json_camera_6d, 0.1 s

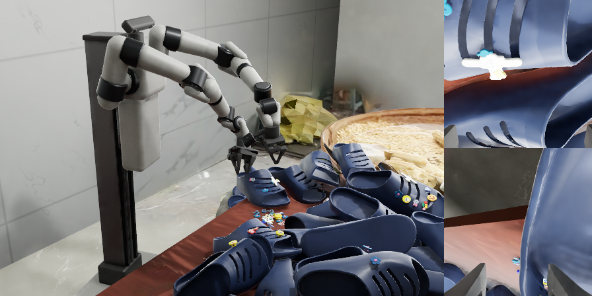R 77 93 1976, -6 95 -30, 91 18 37, 35. L 184 28 1884, 9 83 55, -26 -51 82, 73. Camera 844, 0 -94 -34
{"right": {"position": [0.077, 0.093, 1.976], "rotation": [-0.408, 0.250, 0.878, 0.911, 0.176, 0.373], "gripper": 0.035}, "left": {"position": [0.184, 0.028, 1.884], "rotation": [-0.961, 0.215, -0.174, -0.263, -0.512, 0.818], "gripper": 0.073}}

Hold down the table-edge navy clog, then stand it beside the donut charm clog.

{"right": {"position": [0.077, 0.113, 1.968], "rotation": [-0.399, 0.245, 0.883, 0.915, 0.171, 0.366], "gripper": 0.034}, "left": {"position": [0.197, 0.059, 1.890], "rotation": [-0.956, 0.214, -0.202, -0.288, -0.549, 0.784], "gripper": 0.068}}
